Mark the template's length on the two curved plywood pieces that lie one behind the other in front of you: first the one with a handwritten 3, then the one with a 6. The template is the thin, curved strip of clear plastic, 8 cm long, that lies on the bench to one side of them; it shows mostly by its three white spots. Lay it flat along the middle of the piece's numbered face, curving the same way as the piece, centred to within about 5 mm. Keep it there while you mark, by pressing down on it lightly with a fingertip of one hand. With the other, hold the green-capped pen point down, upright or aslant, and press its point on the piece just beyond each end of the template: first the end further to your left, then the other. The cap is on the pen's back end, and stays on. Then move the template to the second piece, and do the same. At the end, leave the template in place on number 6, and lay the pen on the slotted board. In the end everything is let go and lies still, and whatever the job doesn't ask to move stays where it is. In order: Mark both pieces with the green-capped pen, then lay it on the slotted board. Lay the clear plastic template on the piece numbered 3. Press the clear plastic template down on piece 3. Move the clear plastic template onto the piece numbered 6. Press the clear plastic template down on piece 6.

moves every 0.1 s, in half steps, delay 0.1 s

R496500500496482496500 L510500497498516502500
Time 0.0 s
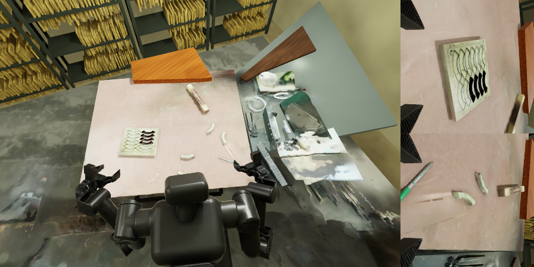C560 R563797384467561572592503539103e572781265 L374797368526558577595497470103e417787270

R494502499493466491500 L518502496494530505500
R500500502489448485500 L525504490489546511495e411468464
R496502502485434483500 L535504487487560513495e389456462
R502502504486430479492 L532510481485566517493
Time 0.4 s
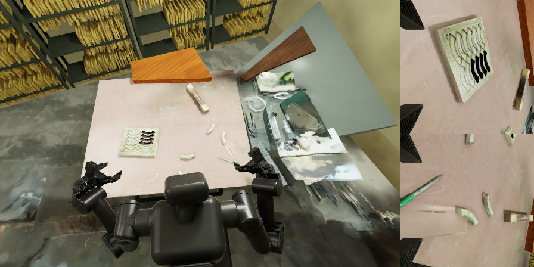C560 R560797383448570549569501572103e589773274 L381797367547565560578500438100e404782268

R500502504488430477492 L534510483485566515495
R498504502490430477490 L533508485487566515494e401438508
R496504502492430477494 L535502489490566517500e403432512
R498504504494428475494 L529508484492566521495
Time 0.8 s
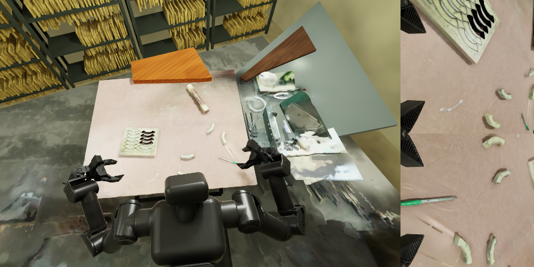C560 R558798383442579519530499595093e606760288 L388798364560573532546501411094e388773269

R498504504494428475500e550410601 L535510485492568519500
R497504506500430474494e534418597 L535506489494566518494e432430544
R499504506504430474495 L533502491498566520500e434422546
R495502506506428476493 L529506488500566522494
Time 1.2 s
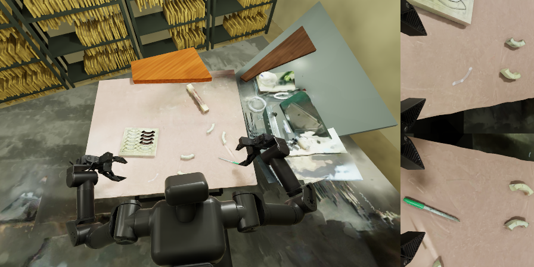C560 R557799382455589490477500597088e612747306 L397800361559581500499501400088e375760277

R493500511508428479495e475490582 L531506491502568520500
R489500513514428481494e476490570 L535502493504568518495e466436563
R491500511518428481500 L531500495506566519500e472434566
R487502509517428485494 L529500494511566517494
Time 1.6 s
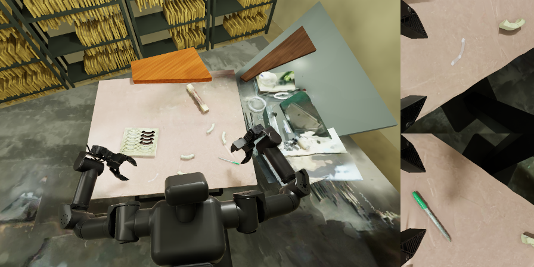C560 R556800382479596480431500572081e608745320 L405802357542588477452500413083e369750288

R485504509517428485495 L532500497513566515500
R491504509521430488493 L536502499515566513494
R491502509523428492495 L534502499517568512500
R489506507522428496494 L534502499517568510494
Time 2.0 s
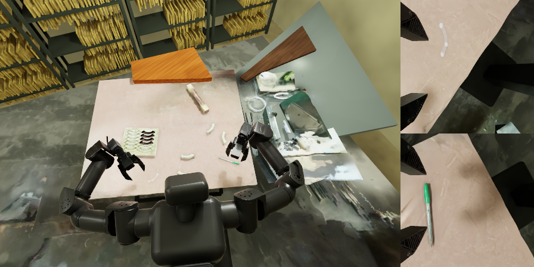C560 R554801383495599487404499527075e604744328 L412804355520593470416501445077e368744299

R489506507522428496500 L538502499517568510500
R488508505522430500494e494482520 L540502499520568506494
R488508505522430504495e496478518 L542504498520568502500
R495506506524430506494 L541506495518568502495
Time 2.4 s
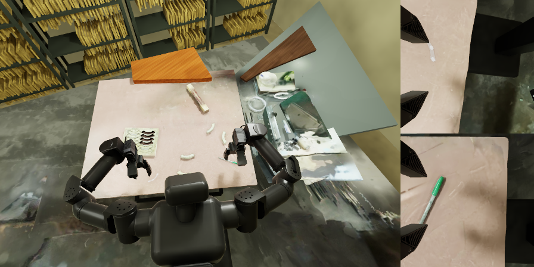C560 R551803384498600503403498474069e602742332 L419806353503597477400501491071e371742308

R494506505521430508495 L543508494518568502500
R486508503519428512494 L543508496518568498494
R484510503517428515495 L545510494517568493500
R493502507521414518494e570400454 L543510494515566491494e519496532
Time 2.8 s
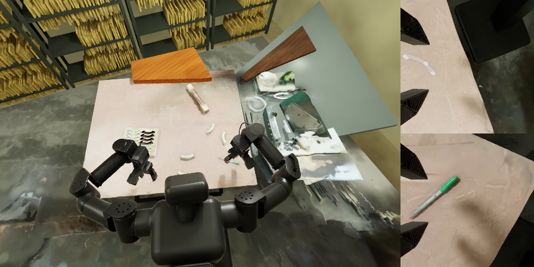C560 R548806384489599512420498441063e602739333 L427808352496599490408501539065e375742314

R497502508522396524495e583394427 L543510494515564491500e517496532
R497498506522388526495e582402415 L532506497513552493500
R496488502522380526500e578412408 L531506495510542495500
R495476488516388521500e565430417 L516504495504522496500
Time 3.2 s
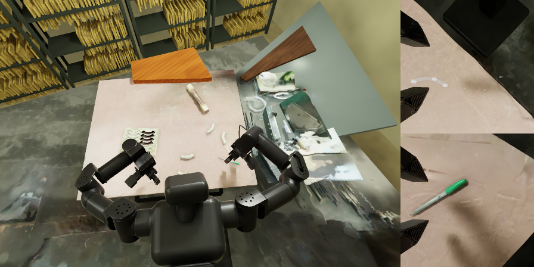C560 R548811390478596520433500426057e609730328 L434810350499600500431499572062e378742319

R495470467509398513500e552446430 L508500499500506498500e501492506
R498472452504414504500e539460445 Le498490504
R500478450498438500500e526472460 L498498504
R503488462496466498500e514484477
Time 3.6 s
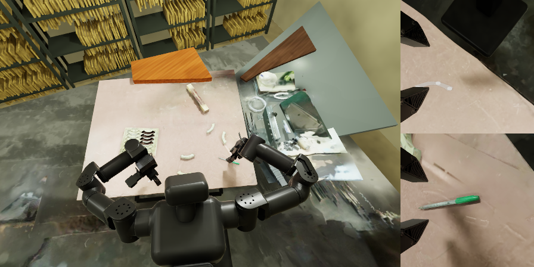C560 R547807386468594512466500406057e614725323 L435810350500600500432500573062e378742320

R503498486500492498500
hold
hold
hold
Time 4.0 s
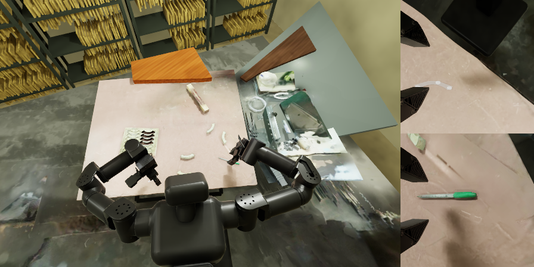C560 R547807385468594512468501405057e615724321 L434810350500600500432500573062e379742320

hold
R500518504 L493512513
R499534510 L484526527
R499546512 L479536534
R499546512 L472528548
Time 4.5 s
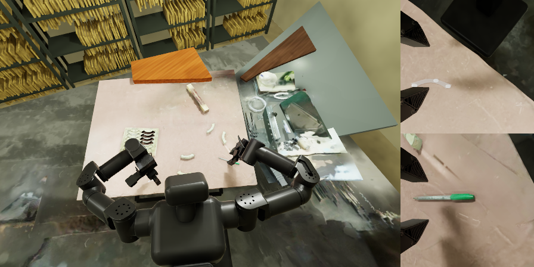C560 R547813387468594512468501405057e614726322 L432816354501600499432501573062e379740322

R499536508498500500485 L477520538504502502486
R498526504498500502484 L488516521502502502486
R498520502500498502469 L495518506500502500468
R500520500500500500476 L500522502500500500475
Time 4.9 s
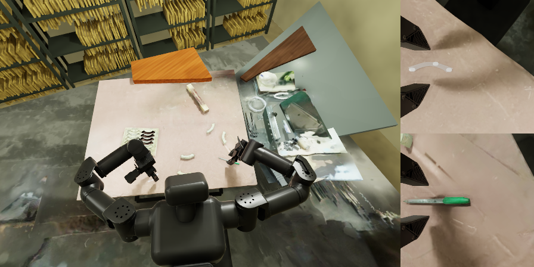C560 R547817388468594511468500405038e613728323 L429820359500600501432500573044e378736323

R498518498500500500484 L502518496500500500483
R498516498500500500495 L502516496500500500494e498484504
R498514498 L502510498e495474506
R498510500 L494502503
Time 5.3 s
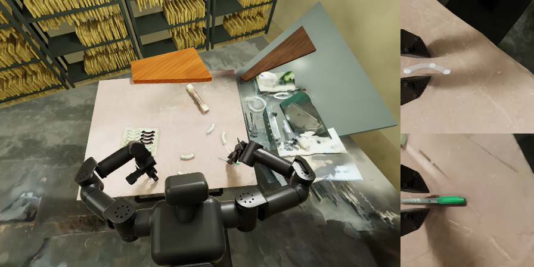C560 R547820388468594511468500405023e613729323 L430823358500600500432500573028e378736323

R498508502 L496504504
R500508502 L496506502
R498510502 L496508502e497478508
R498510500 L496510502e497472508
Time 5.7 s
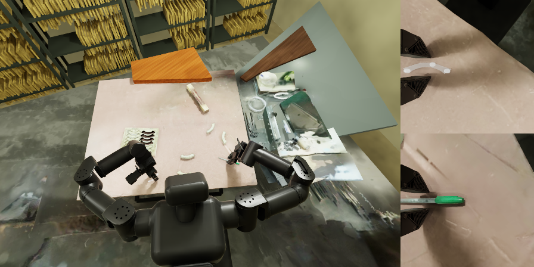C560 R547821388468594511468500405023e613729323 L430823358501600500432500573028e378733324

R498506500 L496510504
R500506498 L496510502
R500506498 L496510502
R500506498 L496510502
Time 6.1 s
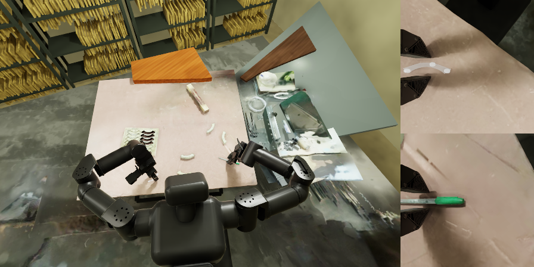C560 R547821388468594512468501405023e613730323 L430823358501600500432500573028e377730324

R500506498 L496510502
R500506498 L496510502
R500506498 L496510502
R500506498 L496510502
R500506498 L496510502
R500506498 L496510502
R500506498 L496510502
R500506498 L496510502
R500506498 L496510502
R500502498 L496504502
R500498498 L496500502
R500498498498500500477 L496500502500500502482
R500498500500500500477 L496500502500500502482e500488504
R500500502500500500485 L498502502500500502486e500488504
R500500502500500500494 L496502502500500502494
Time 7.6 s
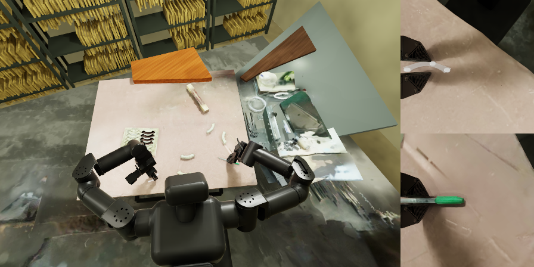C560 R547821388468594511468500405007e613730323 L430823358500600500432500573016e377729325

R500500502500500500494 L496502502500500500494
R500500502500500500494 L496502502502500500494
hold
hold
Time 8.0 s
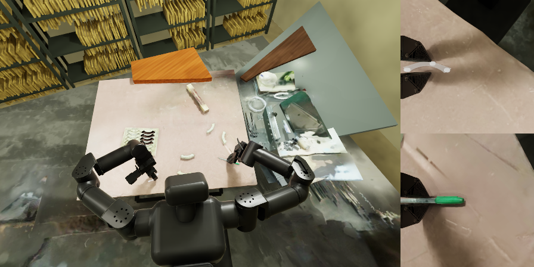C560 R547821388468594511468500405007e613729323 L430823358500600501432500573016e377729325

hold
hold
R500476500 L498498500
R500452500 L498494500
R491432511498512504494 L498478500
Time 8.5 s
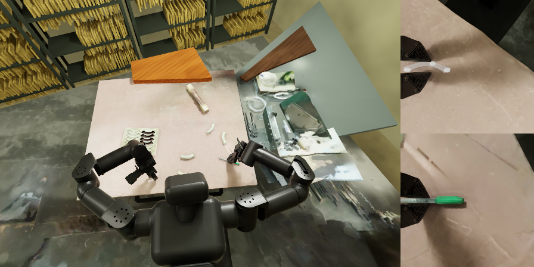C560 R547816387468594510466498406007e612729324 L429822358500600500432500573016e377727325

R482426519491526509494 L502462500e497460508
R470438527484546519494 L515446513500504500490e508446521
R465456533478564524494 L526434524502508500490
R465472533472568526494 L554452545504518500504
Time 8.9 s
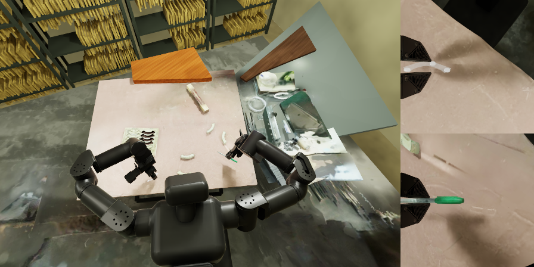C560 R542806390460591510441483421007e610729327 L431814359500600499433500574016e380723329

R463476533470568527494 L576474555502526500500
R463478533470570527494 L594486556500528498500
R467480533470572527494 L598486557500528498490e589478568
R467484531470572527494 L598490553500528498490e591474560
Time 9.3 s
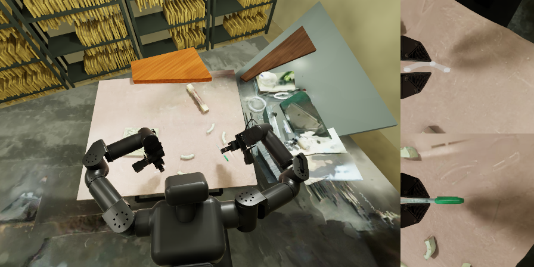C560 R532800397448584514418455464007e607734330 L446812370500600499447500585016e393720340

R472492526468570525494 L591486558502528500504
R474498520464566521494 L592490552500528500500
R470498518462562521494 L596492550500528498500
R469500513448552516494 L596496548500528498490e598452531
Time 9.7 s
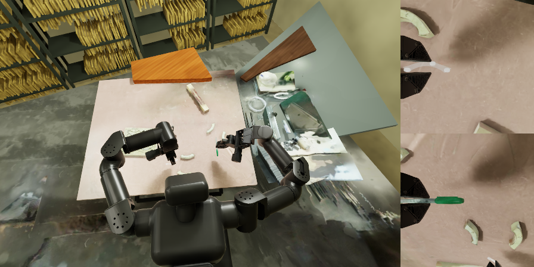C560 R525797404442579520425439526007e606738329 L466811383501600500466501594016e414715350

R473502508435540510494 L592496550500528500490e602442523
R468494519433538512494 L574494555504526504504
R468490525435538512494 L568494546502522502500
R468494523435538512494 L555498533500518500500
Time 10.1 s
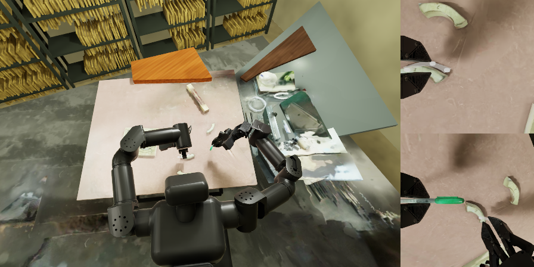C560 R520796406439579500441454567007e600741334 L480811392500600500481500598016e428710353

R466496521433538512494 L544498526502514500490
R466496521433538512494e443528537 L523498512500506502490
R466494523433538512494e441524535 L510496501500502500504
R464492521433540514494 L504496498
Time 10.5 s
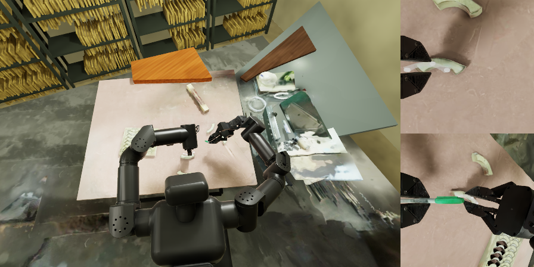C560 R514796410430568481467492594007e590745342 L485811395500600501487499599016e435709353

R466494523433538512494 L502496496
R468490523435538512494 L504496496498502500490e496510502
R468490525437538513494 L504496496e496512502
R474492520449530510494 L507502493498500498504
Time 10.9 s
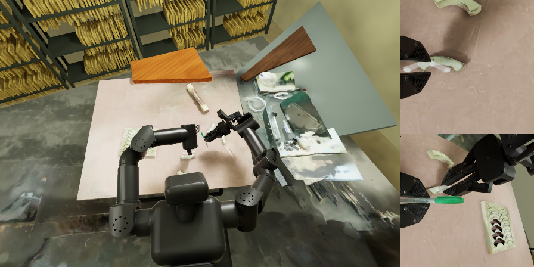C560 R507796414417549473495541591007e578747349 L485811395500600500487500599016e435709353

R479494516461522509494
R489494509479512506494
R495496506494504501494 L500498500500500500490
R500494502
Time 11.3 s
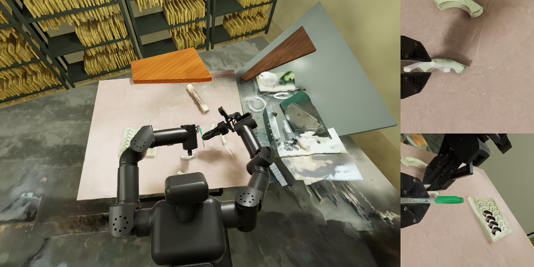C560 R505795416414543473500553585007e574746351 L485811395500600500487500599016e435710353

R500496500 L500500500500500500504
R500498500
hold
L500500500500500500490
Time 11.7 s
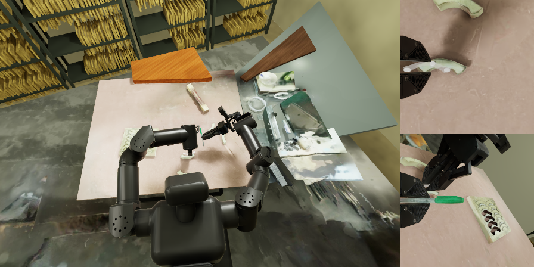C560 R505795416414543473500553585007e573746351 L485811395500600500487500599016e434710353

L492510499
L486520497500500500504
L482526496
L482526494
